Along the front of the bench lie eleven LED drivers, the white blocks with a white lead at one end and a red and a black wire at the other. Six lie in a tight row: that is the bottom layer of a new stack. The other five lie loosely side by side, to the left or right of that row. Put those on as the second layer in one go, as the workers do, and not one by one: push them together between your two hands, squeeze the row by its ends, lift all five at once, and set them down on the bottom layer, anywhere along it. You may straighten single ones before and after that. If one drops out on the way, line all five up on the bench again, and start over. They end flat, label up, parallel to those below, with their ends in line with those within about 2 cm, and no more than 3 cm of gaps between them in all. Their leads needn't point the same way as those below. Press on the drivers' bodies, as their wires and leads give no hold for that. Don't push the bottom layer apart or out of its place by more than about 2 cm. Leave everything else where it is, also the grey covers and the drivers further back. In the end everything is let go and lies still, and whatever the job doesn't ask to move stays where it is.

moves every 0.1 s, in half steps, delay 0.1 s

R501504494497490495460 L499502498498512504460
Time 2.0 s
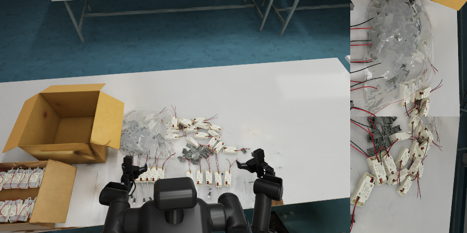C556 R603792376461557572589503545107e597779261 L446795367510559580599497490107e432788253

R502506489495482492460 L501504497493524507460
R506510484493476486460 L493506497492530513460
R506514480492474484460 L494504499493534512460e395466526
R506514480490472485460 L493506497492536513460e388454526
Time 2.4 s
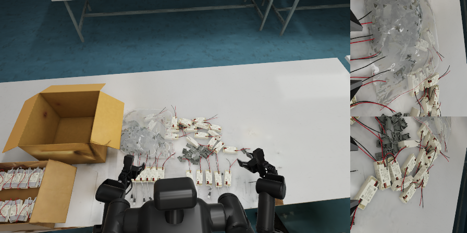C556 R603793374456562565582499557060e602775260 L447796366522563574596500472061e421785256

R506514480490472485473 L487506499491534515471
R507514481490474485489 L492506498493534514486
R506514480491474487500 L496506498492534513500
R507514481491472487500 L497508495492536513500
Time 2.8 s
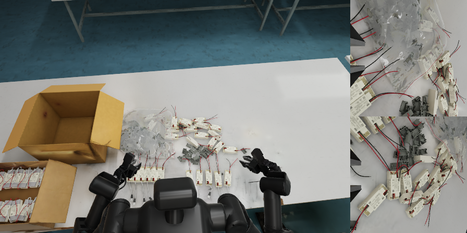C556 R604795370451570552569495572028e610768260 L446797365534570563585506448027e400775262

R507514481490472485500 L496506498492536513500e414416537
R507514481490472485500 L494510494490536514500e423414539
R506514480492472484500 L492510495490536514500
R507514481492474484500 L495510496492536513500
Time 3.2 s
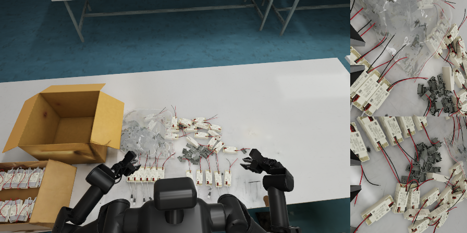C556 R605797366449578537552493585028e616761262 L446799363542577548568508427027e385760269

R506512480490472485500 L495510496492536513500
R507512481491472487500 L497510495490534514500
R507512481491472487500 L495508496490534514500
R506514480490474485500 L496506498492536513500
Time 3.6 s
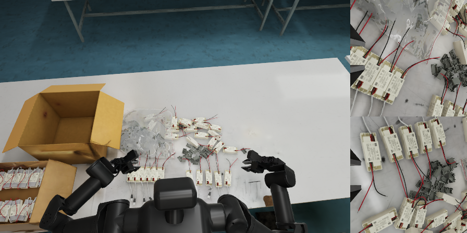C556 R606799363451584523533494594028e621756264 L446800362546583531546507412027e378747278

R507512481492472484500 L496508498492536513500
R504508488495484492500 L497504499495520508500
R505508490495486492500 L497502499496516505500
R504508488493484490500e519466511 L498504497494522506500
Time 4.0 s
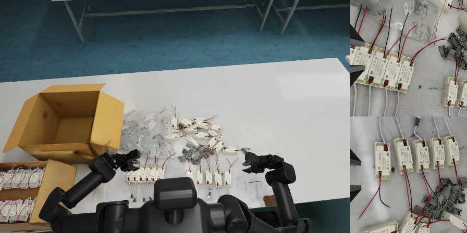C556 R607801360456589512518496598028e625751267 L445801361545588517527505404027e377743284

R504508488495482492500e522462512 L499506498495522508500
R503506491497490495500 L501502502498512504500
R505506492497492495500 L500502500497512502500
R503504491496488493500 L499504498496516505500
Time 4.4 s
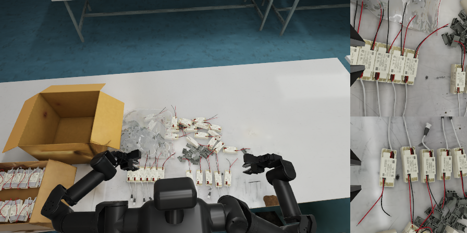C556 R607802358459591505508498600028e627746269 L444802361543590509514503401027e377744287

R505506490495484492500 L499504498496518505500
R503506491496486493500e513472513 L502502499496516505500
R501504494497492495500e510478508 L501502502498508504500
R502502496
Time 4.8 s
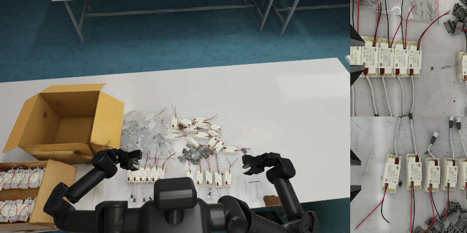C556 R607802356463593499499500600028e629743271 L444802360540591502503500400027e378745290

hold
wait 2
R500508500 L521508499
R497514499 L540514495
R496520498 L559518492
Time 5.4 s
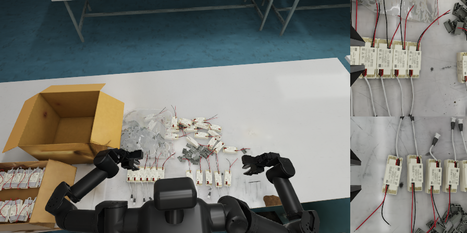C556 R607803356464593498498501600028e629742271 L446804361540592502503500400027e380747291

R494522499500502500500 L565520493
R494524499 L568520491499504498500
R494524499 L567520492
R496522501 L565520493
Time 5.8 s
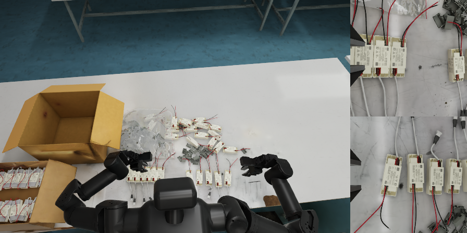C556 R606808355464593499499501600028e629742271 L459808359540592501502500400027e385755297

R496522501 L567522492
R496522501 L567522492
R494522499 L566520491
R494522499 L564520492
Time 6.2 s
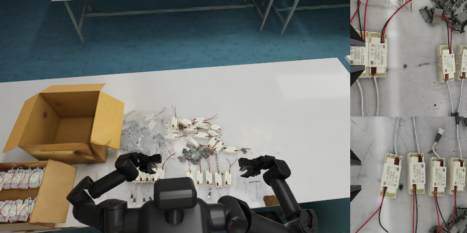C556 R605812355464593499499501600028e629743272 L472812358540592501502500400027e393762302

R496522501500502500500 L563522494
R497522499 L565522493500502500500
R497522499 L565522493
R494522499 L565522493
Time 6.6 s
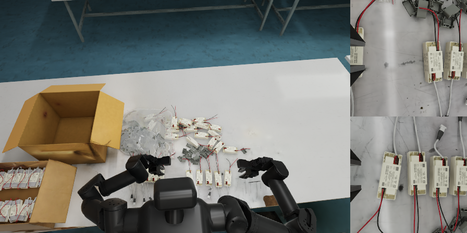C556 R604817355464593499500501600028e629744272 L484816357540592501501500400027e401768308

R494522499 L562522493
R496522501 L562522493
R496522501 L563522494500502500500
R498514501 L538514496
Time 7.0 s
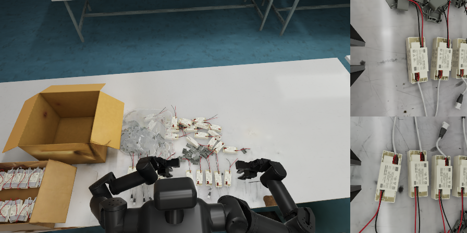C556 R603821355464593499500501600028e629744273 L497821356540591501501500400027e411772312

R498512501 L531512496
R497512502502502499500 L535514499
R496514501 L540512495
R497508499 L522508497
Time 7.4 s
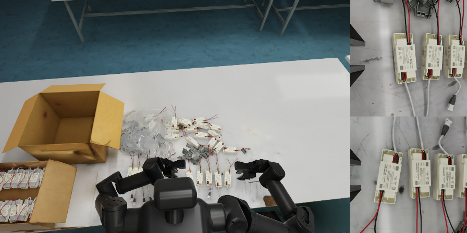C556 R603824355465594499500501600028e629745274 L505823355540591500500500400027e417775315

R497508499 L516506499
R498508501 L518508498
R498508501 L519508497
R498506501 L516506499
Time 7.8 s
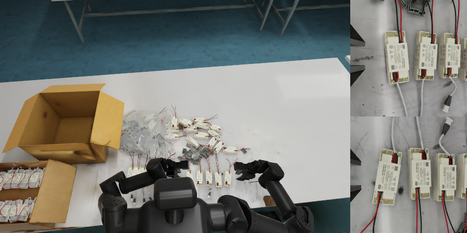C556 R602826354465593499501501600028e629745274 L509825355540591500500500400027e421776316

R498504501 L512504500
R500504500 L510504501
R500504500 L510504501e512510492
R498504501 L509504499e513510491
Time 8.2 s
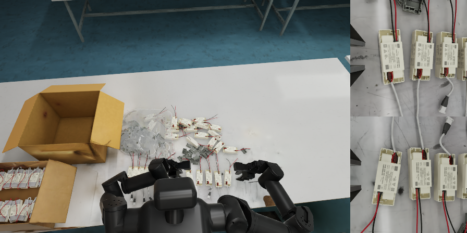C556 R602826354465594499501501600028e629745274 L511826355540592501500501400027e424777316

R498504501 L511506495
L507502500
hold
hold
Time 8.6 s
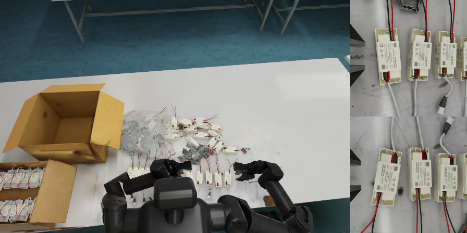C556 R602827354465593499501501600028e629745274 L513826355540592500500500400027e426778315

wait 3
R500516500 L501516502500502500500
R501532502 L501530502
R500548500498502501500 L501548502
R498554501 L505558504
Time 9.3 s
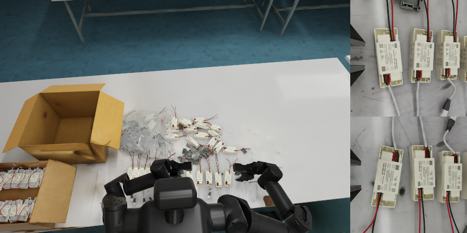C556 R602831355464593500501501600028e628747275 L513830355540592501499501400027e426779314

R477540501 L514544500
R455520501 L525524498
R442506502 L532506498
R442500502 L531502496
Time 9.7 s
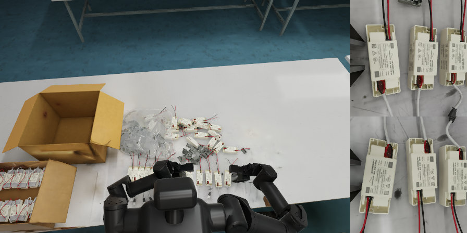C556 R597838355464593499502501600028e626751277 L517837356540591500500500400027e430781313

R442498502 L531500499
R443498501 L531500499
R461498499 L519500500
R467496500 L516500499500502500500
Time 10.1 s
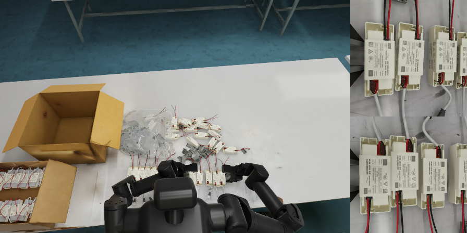C556 R587838355464593500502501600028e625754277 L523837356541591500499500400027e435781314

R469498501 L518498498
R466498499501498504500 L519496497501502497500
R477498498 L513498498
R481496496 L512498497499502498500e501494509
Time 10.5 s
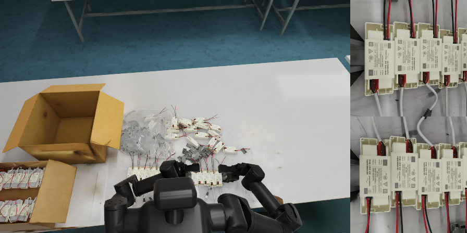C556 R582838355464593500502501600028e624755278 L526837355541591500499501400027e437781315

R475496495501496504500 L517492493501504497500e502494511
R471496493500496507500 L519490492502506496500
R468494492500496507500 L522488490501506494500
R463494491500494507500 L526486488501506494500
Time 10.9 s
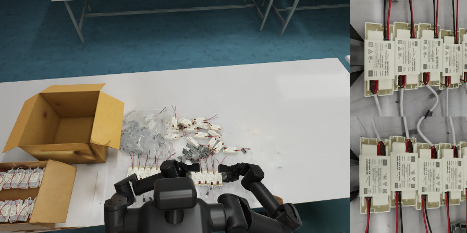C556 R582838355465594500502500600028e624756278 L526838356540591500499501400027e437781316

R460494490499494510500 L529486486500508493500
R457492490499494510500 L533484485500508493500
R456492488499494510500 L533484485500508493500
R456494488499494510500 L532484484500508493500
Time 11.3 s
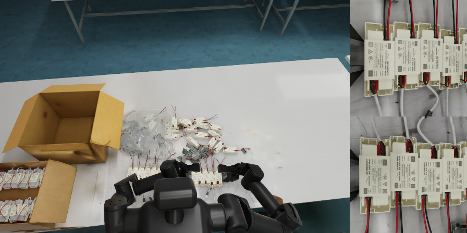C556 R582838356466594500502500600028e624756278 L526838356540592500499501400027e437781316

R456494488499494513500 L531484485500508493500
R458492487499494513500 L531484485500508493500
R458492487499494513500 L532484484500508493500
R458492487498494511500 L532484484500508493500
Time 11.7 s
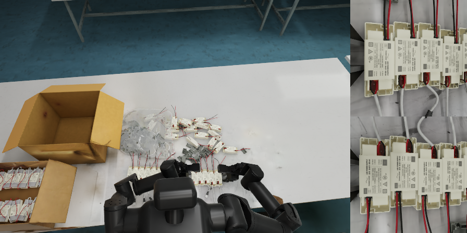C556 R582838356466594500502500600028e623756278 L526838356540592500499501400027e437781316

R458494487498494511500 L532484484500508493500
R458494487498494511500 L532484484500508493500
R458494487500494512500 L532484484500508493500
R458492487500494512500 L532484484500508493500
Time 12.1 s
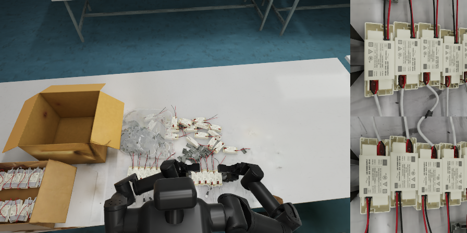C556 R582838356466594500502500600028e623756278 L526838356540592500499501400027e437781316

R458492487498494511500 L532484484500508493500
R458492487498494511500 L532484484500508493500
R458482487498494511500 L532472484500508493500
R458470487499496510500 L531462485500506493500
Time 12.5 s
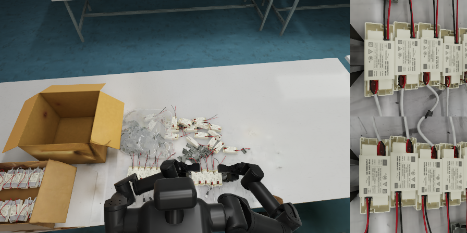C556 R582838356466594500501500600028e624756278 L526838356540592500499501400027e437780316

R461454487499496510500 L532444486502506492500
R462444489500494512500 L532436486502508492500
R462440489499494510500 L530432487502508492500
R462442489499494510500 L527432487500508493500
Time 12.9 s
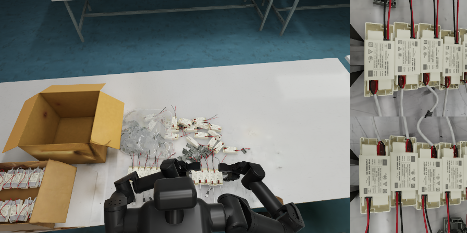C556 R582831355466594500502500600028e625753277 L526831356540592500499500400027e437779318

R462460489499492510500 L527452487500508493500
R463480488499494510500 L530472487502508492500
R462490486498494511500 L528482484500508493500
R462490486498494511500 L528482484500508493500
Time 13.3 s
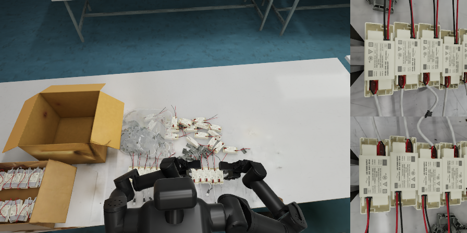C556 R582826356466594501502500600028e626751276 L526826356540592500499500400027e437777320

R462490486498494511500 L529482486500508493500
R462490486498494511500 L529482486500508493500
R462490486498494511500 L529482486500508493500
R461490487499494510500 L529482486503508493500
R447490489499494510500 L513484487503508493500
R433490489498494511500 L498484487500508493500
R410490490499492510500 L475484488500508493500
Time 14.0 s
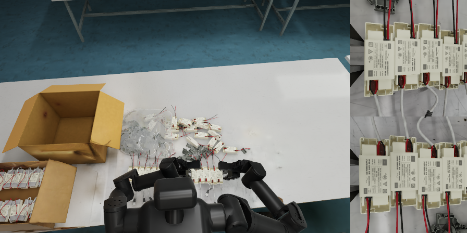C556 R580826356466594500503501600028e626752277 L524826356540592500499501400027e435777320

R395488492499492510500 L462482489500508493500
R386488493499492510500 L453484490500508493500
R386488493500492512500 L453486490500506493500
R386486491500492512500 L454486487500506493500
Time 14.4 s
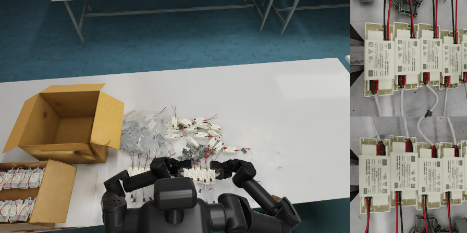C556 R567827356466594500503501600028e623757282 L511825357540592500499501400027e424776317

R386486491499492510500 L454486487500508493500
R387486492499492510500 L452486488500508493500
R387486492499492510500 L454488487498508494500
R389486491499492510500 L455488489498508494500
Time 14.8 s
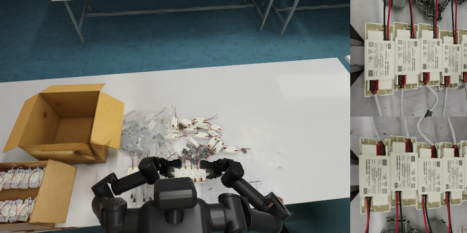C556 R552827357466594500503501600028e617765288 L496825358540592501499501400027e411773311

R387486492501492509500 L455488489500508493500
R387484492501492509500 L454488487500506493500
R388484490499492510500 L455490486497506492500
R391484490499492510500 L458488487497508492500
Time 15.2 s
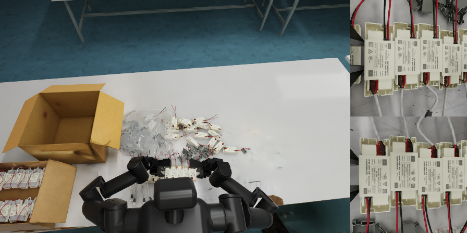C556 R537827358466594500503500600028e608772295 L481825358540592501499501400027e400768305

R391488490499492510500 L458490487499508491500
R391486490498492508500 L458490487500508493500
R391486490498492508500 L459492489497506492500
R392484492501492509500 L462490489497506492500
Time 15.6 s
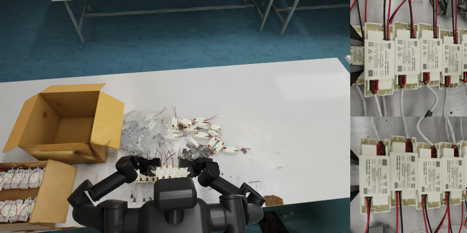C556 R522826359465594500503501600028e598778303 L466825359540592501499501400027e391762298

R392486492501492509500 L462490489499508491500
R392484489498492508500 L463492488499508491500
R392484489498492508500 L463492488499506491500
R394482491500492507500 L465492490498506489500
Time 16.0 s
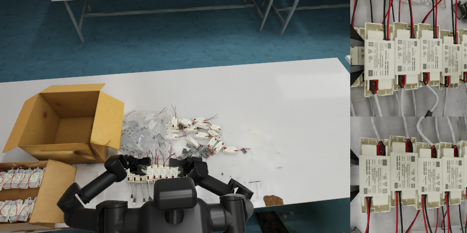C556 R507827360465594500503501600028e586781310 L451825360540592501499501400027e384755293

R394482491500492507500 L465492490498508489500
R394482491500492507500 L466492489498508489500
R400482489500492507500 L473492489498506489500
R424480490500492507500 L497492488499506491500
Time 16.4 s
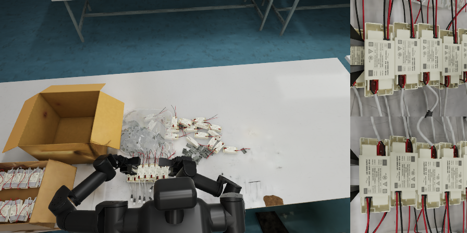C556 R493827360465594500503501600028e574783315 L437825361540592501499501400027e380749289

R433484489500492507500 L507494488499506491500
R436488489500492507500 L510496489500508488500
R435486488500492507500 L510498489498508489500
R442484488500494507500 L517498489498506489500
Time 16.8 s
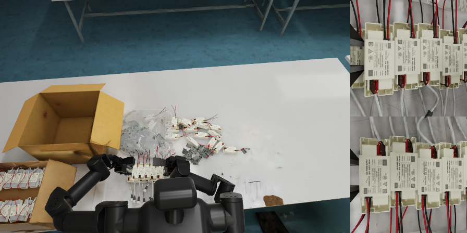C556 R485828361465594500502501600028e567783317 L429826361539592501499501400027e378746287

R452482488500494507500 L527494490500506488500
R461488487500492507500 L536498489500508488500
R466492489502492506500 L541502490500508488500
R465494487500494507500 L541506490498508489500
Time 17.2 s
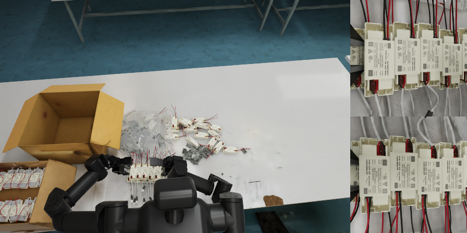C556 R482828361465594500502501600028e564783317 L426827361539592501499501400027e378745287

R467494486500494507500e483508485 L542506487498508489500
R467492486500494507500 L542506487498508489500
R467492486500494507500 L542506487500508488500
R465492487499492510500 L542506487500506488500
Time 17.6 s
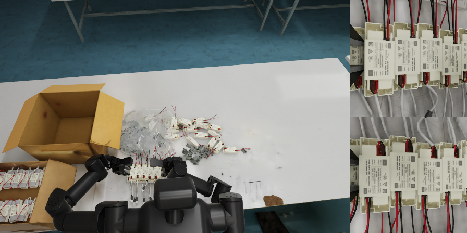C556 R482831361466594500502500600028e563784315 L426829361539592501499501400027e378746287

R468488488499492510500 L542502487498506489500
R469486485500494507500 L544498488498508489500
R470486484499494506500 L546496487498508489500
R470486484499494506500 L546496487500508488500
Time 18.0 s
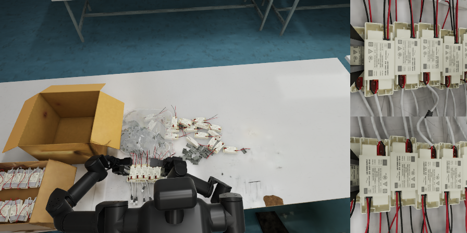C556 R481831361464593501502500600028e562784314 L425830361539592501500501400027e379747287

R470486484499494506500 L546496487500508488500
R470486484499494506500 L546496487498508489500
R470486484499494506500 L545496485498508489500
R470486484498492508500 L545496485498508489500
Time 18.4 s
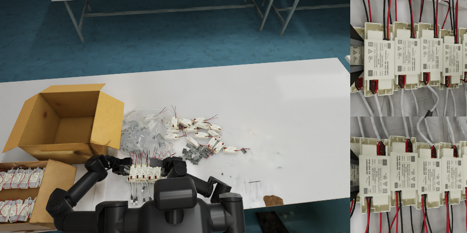C556 R481831362465594501502500600028e562784315 L425830362539592501499501400027e379747287

R470486484498492508500 L545496485498508489500
R470486484499494506500 L546496487498508489500
R478490488499494506500 L536496489498506489500
R485494491499494506500 L523498492499506491500
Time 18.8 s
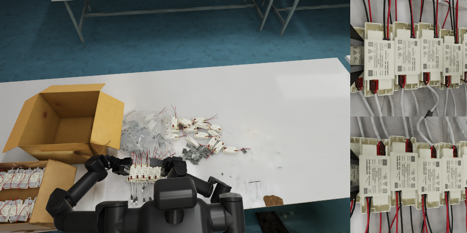C556 R481831362465594501502500600028e562784315 L425830362539592501499501400027e379747287

R496498493499498503500 L511500495499502496500
R507502496499500498500 L498500497500498500500
R521488496 L483488497
R537474498 L467474498
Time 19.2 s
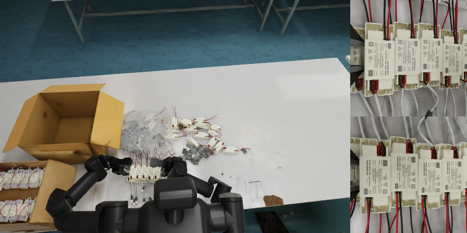C556 R482831361464593500501500600028e563784315 L425830361541591501499502400027e378746287

R537452505 L465450501
R527436501 L471436503
R518426502 L479426504
R521428503 L478426503
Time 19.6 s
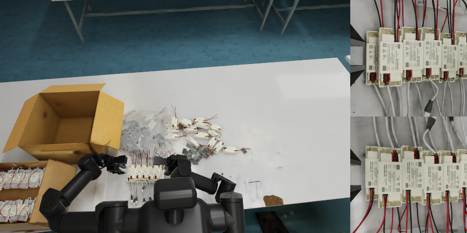C556 R488821360465594499501501600028e569781319 L419820361541591501499501400027e376739285

R513456506 L488454503
R506486506 L495484503
hold
hold
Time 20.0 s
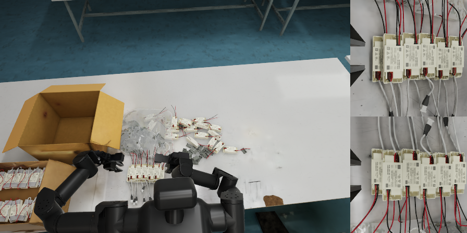C556 R490814361465593500501500600028e571778324 L417813361540591501499502400027e374734284

hold
hold
hold
hold
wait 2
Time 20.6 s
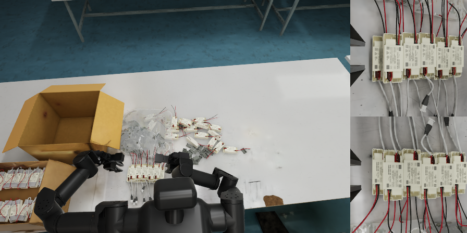C556 R490814361465594500501500600028e571778324 L417813361540591501499501400027e374734284

hold
hold
hold
hold
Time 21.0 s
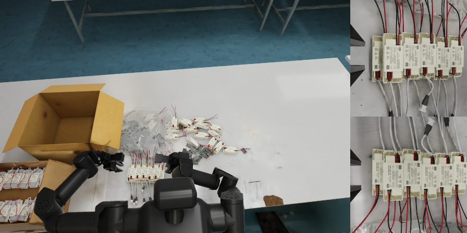C556 R490814361465594500501500600028e571778324 L417813361540591501499501400027e374734284

hold
hold
hold
hold
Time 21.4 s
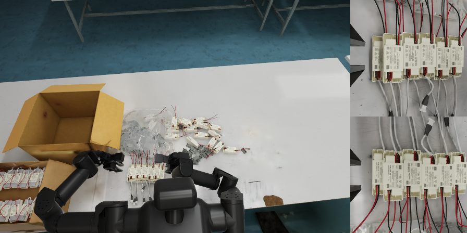C556 R490814361465594500501500600028e571778324 L417813361540591501499501400027e374734284

done
